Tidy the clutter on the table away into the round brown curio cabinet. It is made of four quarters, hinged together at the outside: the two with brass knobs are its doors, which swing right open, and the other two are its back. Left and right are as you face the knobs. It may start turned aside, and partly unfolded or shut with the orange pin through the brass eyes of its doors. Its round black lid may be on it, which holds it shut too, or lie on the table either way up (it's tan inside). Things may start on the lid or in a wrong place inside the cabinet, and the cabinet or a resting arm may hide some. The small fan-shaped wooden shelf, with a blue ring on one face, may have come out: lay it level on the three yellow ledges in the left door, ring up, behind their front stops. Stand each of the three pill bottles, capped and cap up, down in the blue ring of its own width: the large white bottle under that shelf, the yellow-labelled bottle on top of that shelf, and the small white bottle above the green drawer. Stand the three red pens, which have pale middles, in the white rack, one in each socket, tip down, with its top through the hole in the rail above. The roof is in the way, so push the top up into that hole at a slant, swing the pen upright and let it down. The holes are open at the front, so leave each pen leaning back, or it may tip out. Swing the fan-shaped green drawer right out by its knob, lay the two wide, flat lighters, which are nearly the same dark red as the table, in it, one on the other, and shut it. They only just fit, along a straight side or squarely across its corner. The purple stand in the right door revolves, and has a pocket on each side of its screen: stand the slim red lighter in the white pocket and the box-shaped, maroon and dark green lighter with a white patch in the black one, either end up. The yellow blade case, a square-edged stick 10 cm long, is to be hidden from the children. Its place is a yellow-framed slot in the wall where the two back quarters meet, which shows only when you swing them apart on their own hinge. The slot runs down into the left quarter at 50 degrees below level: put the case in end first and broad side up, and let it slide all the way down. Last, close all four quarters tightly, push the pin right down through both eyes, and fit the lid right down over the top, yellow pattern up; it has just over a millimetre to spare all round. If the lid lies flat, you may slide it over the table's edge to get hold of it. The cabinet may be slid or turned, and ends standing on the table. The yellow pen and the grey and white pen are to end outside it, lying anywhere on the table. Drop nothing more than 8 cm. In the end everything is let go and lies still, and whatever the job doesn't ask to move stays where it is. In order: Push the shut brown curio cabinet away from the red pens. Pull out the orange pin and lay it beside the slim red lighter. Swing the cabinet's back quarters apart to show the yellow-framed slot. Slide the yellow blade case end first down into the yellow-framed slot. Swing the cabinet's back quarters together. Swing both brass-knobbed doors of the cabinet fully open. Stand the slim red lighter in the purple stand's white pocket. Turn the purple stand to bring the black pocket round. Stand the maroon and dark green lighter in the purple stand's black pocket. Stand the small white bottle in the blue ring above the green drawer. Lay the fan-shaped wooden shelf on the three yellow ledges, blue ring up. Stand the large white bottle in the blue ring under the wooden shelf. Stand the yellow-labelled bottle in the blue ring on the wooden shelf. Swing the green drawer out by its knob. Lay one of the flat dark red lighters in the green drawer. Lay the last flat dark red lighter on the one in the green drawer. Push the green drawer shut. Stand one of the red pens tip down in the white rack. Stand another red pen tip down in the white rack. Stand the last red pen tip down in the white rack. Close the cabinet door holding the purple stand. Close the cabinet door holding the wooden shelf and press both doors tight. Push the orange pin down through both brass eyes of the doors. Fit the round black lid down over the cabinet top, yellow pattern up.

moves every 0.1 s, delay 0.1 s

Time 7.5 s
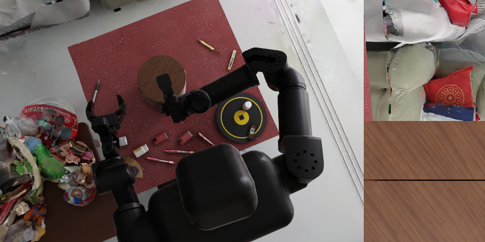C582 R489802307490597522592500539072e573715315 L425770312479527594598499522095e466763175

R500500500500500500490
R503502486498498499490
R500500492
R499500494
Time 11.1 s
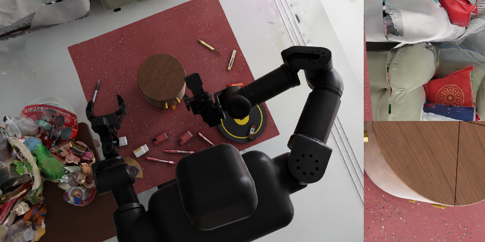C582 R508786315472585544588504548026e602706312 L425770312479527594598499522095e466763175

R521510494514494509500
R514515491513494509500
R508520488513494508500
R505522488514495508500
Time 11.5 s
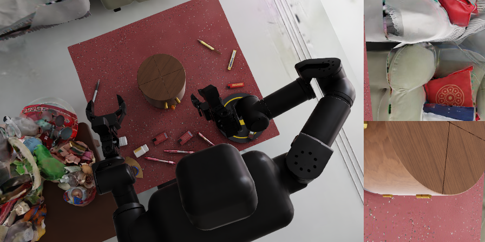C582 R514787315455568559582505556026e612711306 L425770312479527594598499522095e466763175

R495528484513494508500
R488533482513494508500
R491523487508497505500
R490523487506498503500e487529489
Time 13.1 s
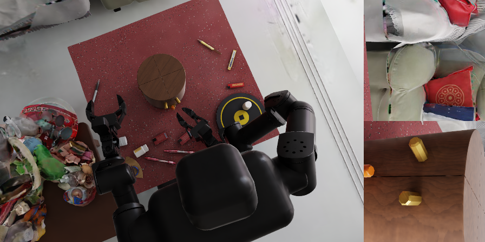C582 R497811301434528569572500569026e595746290 L425770312479527594598499522095e466763175

R494505496
R496504496
R498501497
R498500498e502503495
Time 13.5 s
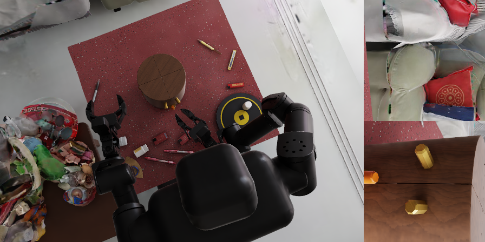C582 R496813300433527569572500570026e593748289 L425770312479527594598499522095e466763175

R499500499e502503495
hold
hold
R499500498
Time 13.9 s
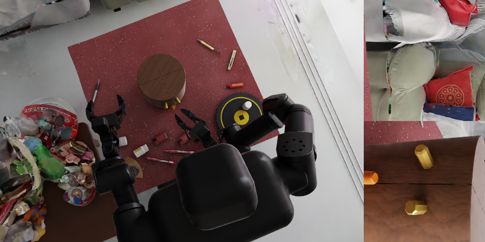C582 R495813300433527569572500570025e594749288 L425770312479527594598499522095e466763175

R499500498
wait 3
R495501504
R490502509
R488502514501500501500
R487501515
R488502515
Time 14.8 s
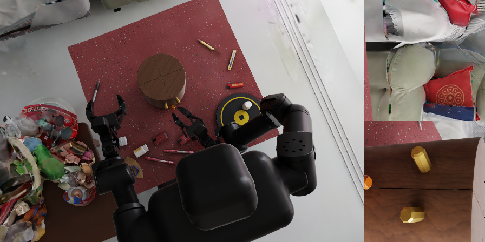C582 R492814303432526569571500570025e592749288 L425770312479527594598499522095e466763175

R488501515
R493500510500500500475
R497499505500500500475
R500500502500500500483
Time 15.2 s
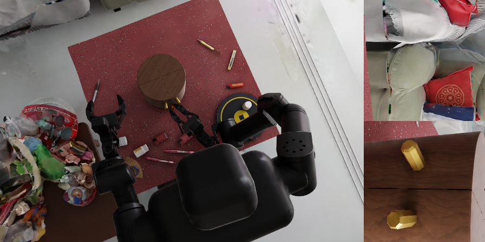C582 R488814307432526569571500570015e589749289 L425770312479527594598499522095e466763175

R500500501500500500488
R500500501500500500488
R500500501500500500488
R500494501
R500488501
R500484501
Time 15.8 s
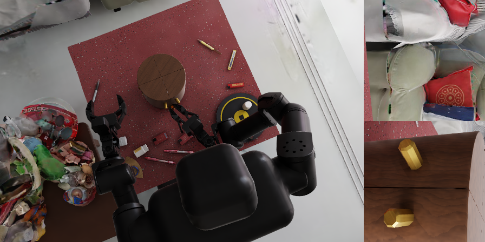C582 R488813307432526569571500570013e590749289 L425770312479527594598499522095e466763175

R500484501e509494504
R505490489e511499497
R511496477
R519506486493500494490
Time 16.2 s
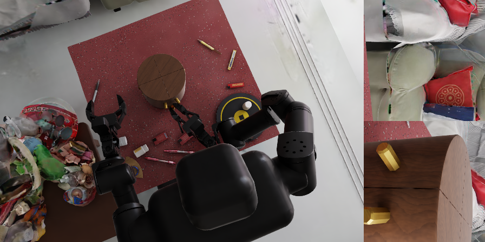C582 R489808305432525569571500570013e593746291 L425770312479527594598499522095e466763175

R525511504487500488490
R525506518487500487490
R522504518487500488490
R522504519487500487490e524472512
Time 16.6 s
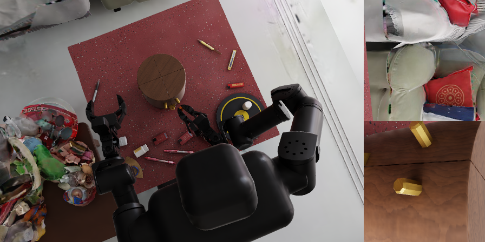C582 R499813306438548563571500570013e601739295 L425770312479527594598499522095e466763175

R523504519487500487490e522472510
R522502521487501488490
R521503522487501488490
R521503522487501488490
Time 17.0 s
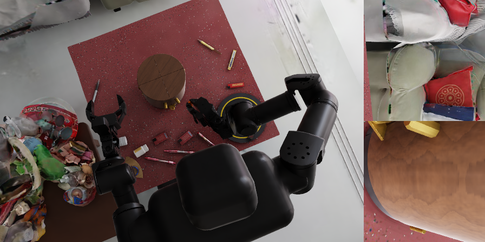C582 R509817313450571550572501570013e609728300 L425770312479527594598499522095e466763175

R522503523487501488490
R522503523487500488490
R523503525488500487490
R523504526488501487490
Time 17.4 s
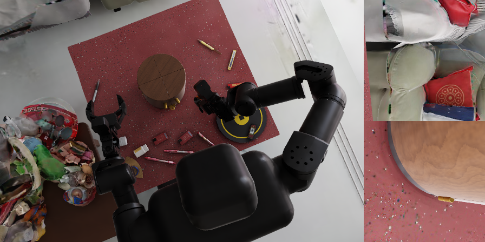C582 R519820319466588533572502570013e609718305 L425770312479527594598499522095e466763175

R522504525488501487490e488490510
R522504525488501487490e484493511
R522505525488501487490
R522505525488501487490
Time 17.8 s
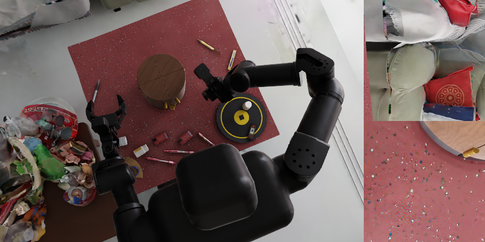C582 R528823326484598515572501569013e604714309 L425770312479527594598499522095e466763175

R523506525487501487490
R523506522488501487490
R520505521491501489490
R517505516493501491490
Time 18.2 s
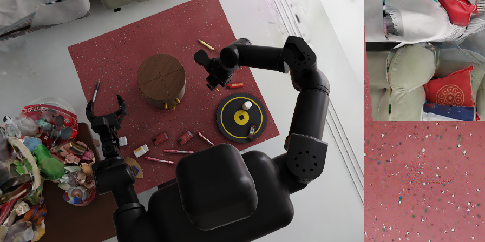C582 R537825334502600496573501569013e591712314 L425770312479527594598499522095e466763175

R511503511496501495490
R509502509497501496490
R509502508496500495490
R508502508496500495490
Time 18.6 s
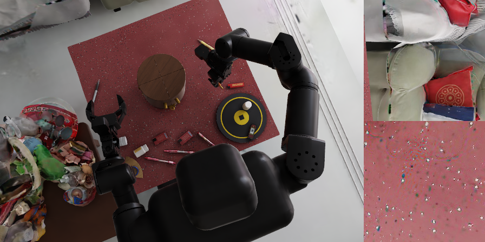C582 R541827337509599488573501568013e581712315 L425770312479527594598499522095e466763175

R508501508497500496490
R509501508498501496490
R507501507498501496490
R507502506497500496490
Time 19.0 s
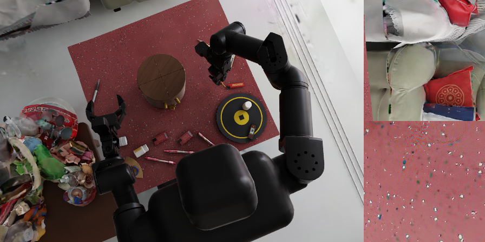C582 R544827339514598483574501568013e573713315 L425770312479527594598499522095e466763175

R506502505498500497490
R504501503
R504501501
R502501499
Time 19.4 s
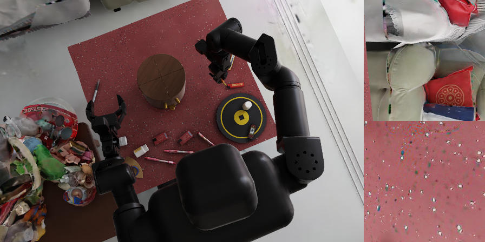C582 R545828341517597481574500568013e568714314 L425770312479527594598499522095e466763175

R502501499
hold
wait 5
R499512499
R497523498
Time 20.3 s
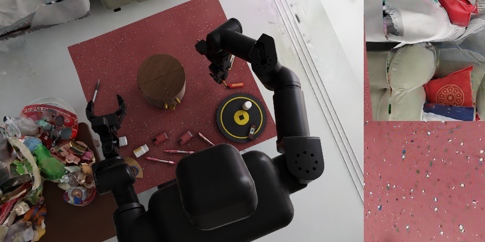C582 R545828341517597481574500568013e567715314 L425770312479527594598499522095e466763175

R498522497
R501515500
R502507502500500499516
R500502501500500500516
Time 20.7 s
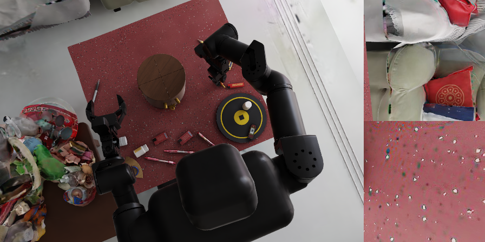C582 R545835340517597480574500567014e563720312 L425770312479527594598499522095e466763175

R500502501501499500514
R502501502501500499506
R503501503
R502501502
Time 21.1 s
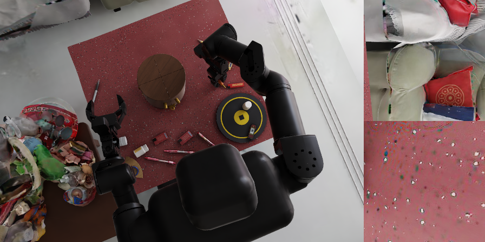C582 R544836340517597481574500567027e562720311 L425770312479527594598499522095e466763175

hold
hold
R497479504
R492457508
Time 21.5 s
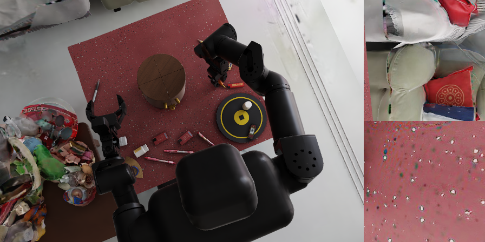C582 R545835340518596480574500568028e563719312 L425770312479527594598499522095e466763175

R476449501505501506500
R467456486509501510500e566476510
R463462470510501513500e572485502
R457464466511501514500
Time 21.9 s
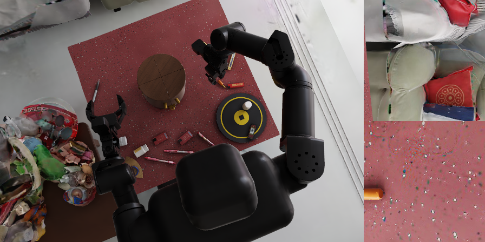C582 R538819338512599489575498566028e579711316 L425770312479527594598499522095e466763175

R458467464511501513500
R461469463510501513500
R462468463510501513500
R463468464511501512500
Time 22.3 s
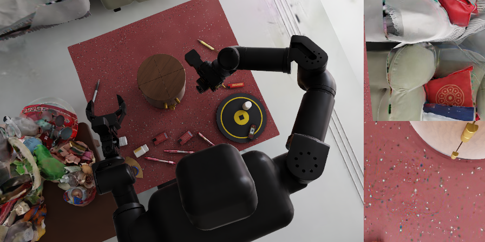C582 R522806325494600506578501563028e597709313 L425770312479527594598499522095e466763175

R462469464512500512500
R462469464511500513500e506517493
R467475468509501511500e500520494
R470481473508501510500
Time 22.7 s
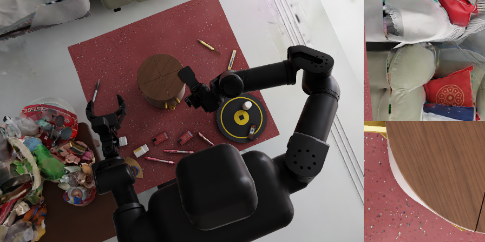C582 R508794313479595523579503562028e601713311 L425770312479527594598499522095e466763175

R474486479507501508500
R481504490503500504500
R486520501
R490527509
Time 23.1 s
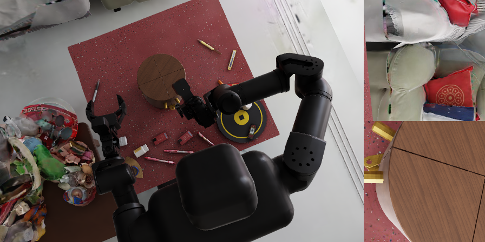C582 R499793307470591530579506561028e597719310 L425770312479527594598499522095e466763175

R491527509
R495516506501500500480
R499506502500500500480
R499500500500500501485
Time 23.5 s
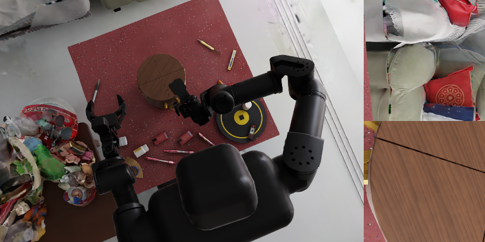C582 R496801309471591530579505561018e594722309 L425770312479527594598499522095e466763175

R500499501500500500495
R500499501500500500495
R500500501500500500495
R511500509502493498490
R523499517504485496490
R530499526506483494490
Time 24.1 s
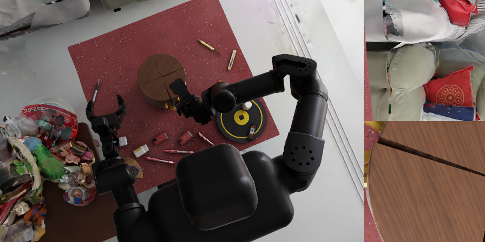C582 R498801310469591529574504567013e596720310 L425770312479527594598499522095e466763175

R530499530507483494490
R528499533507484495490e519483498
R527499535508484495490e519486497
R525498537508484496490
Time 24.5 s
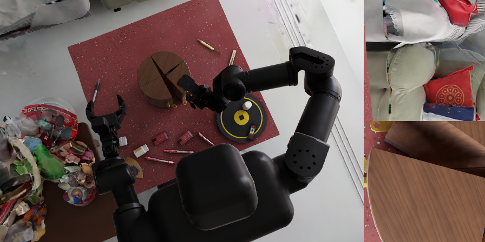C582 R509801319467591527553494584014e603711310 L425770312479527594598499522095e466763175

R524498539507484497490
R523498542507484497490
R521498543508484497490
R518498543507483498490
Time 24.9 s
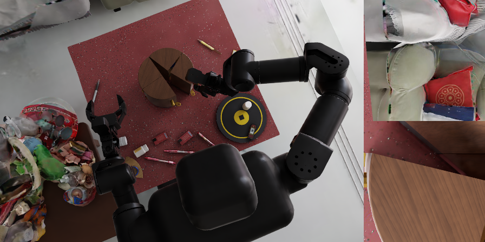C582 R516801331463590525529486595014e609706309 L425770312479527594598499522095e466763175

R516498543506483498490
R511498529505491499490
R509498530504491499490
R508497537504486499490
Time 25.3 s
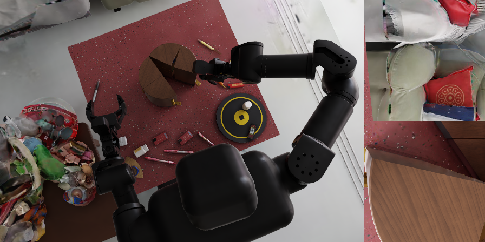C582 R520801343459589521508480598014e612702308 L425770312479527594598499522095e466763175

R508498530504491499490e502500499
R505498531504491500490e500502500
R503498537503486500490
R503498530503491500490
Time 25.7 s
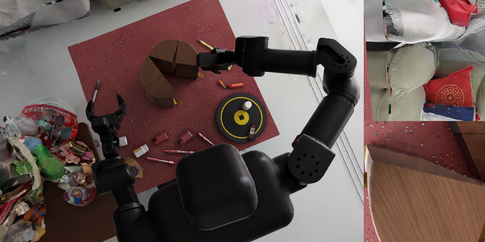C582 R521801353455588516489477597014e611702309 L425770312479527594598499522095e466763175

R502497531503490500490
R499497537502485500490
R500497530502490500490
R497498530502490500490
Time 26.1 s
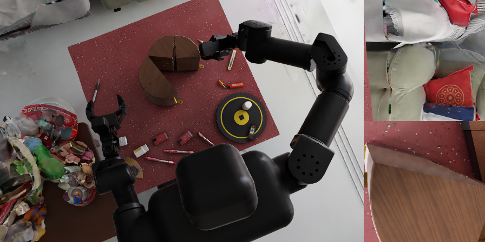C582 R521801364453588508472476593014e606703311 L425770312479527594598499522095e466763175

R494497536502486500490
R495497529502491500490
R493498529501490500490
R491497532501486500490
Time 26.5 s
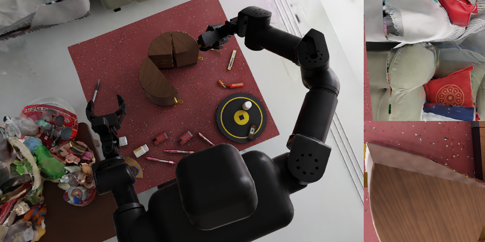C582 R519801373452588500456475586014e595707314 L425770312479527594598499522095e466763175

R491497528501491500490
R497498515501498500514
R500498508501501501513
R500497504501501501511
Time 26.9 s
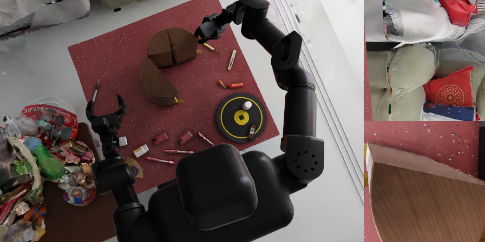C582 R516801380453588495446475580018e580713315 L425770312479527594598499522095e466763175

R498498501
R498498501
R499497503
R499497502
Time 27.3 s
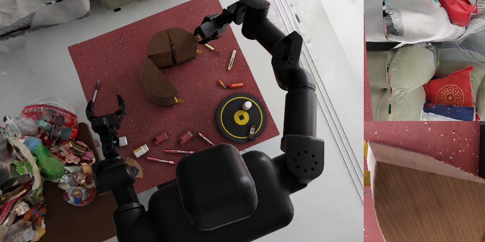C582 R516801381452588496447475581025e581713315 L425770312479527594598499522095e466763175

R509478502
R520458503
R516465506
R501486501e509497499
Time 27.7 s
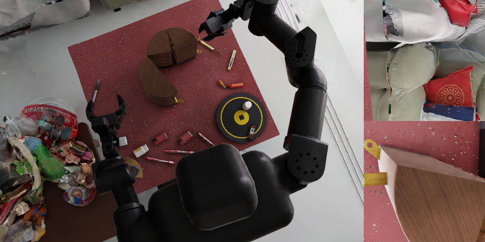C582 R522793382452588497447474581025e588708316 L425770312479527594598499522095e466763175

R497499497e501504499
R498498500
R499498501
R499498501
